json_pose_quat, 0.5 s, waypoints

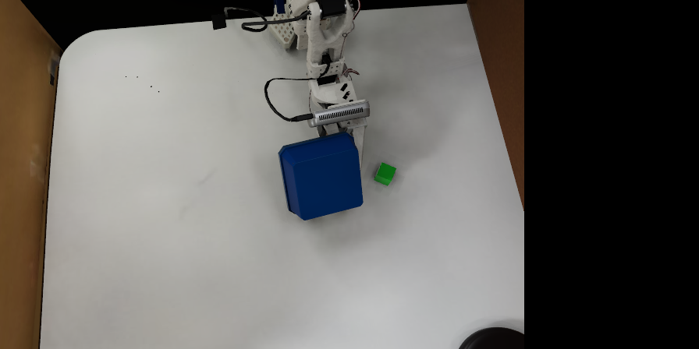R 280 38 72, 98 16 -8, -17 99 -5, 8. Camera 534 -100 749, -35 2 -94, 7 100 -1
{"arm": {"position": [0.280, 0.038, 0.072], "rotation": [0.677, -0.076, 0.731, 0.040], "gripper": 0.008}}

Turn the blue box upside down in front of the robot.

{"arm": {"position": [0.279, 0.041, 0.042], "rotation": [0.677, -0.064, 0.730, 0.064], "gripper": 0.000}}
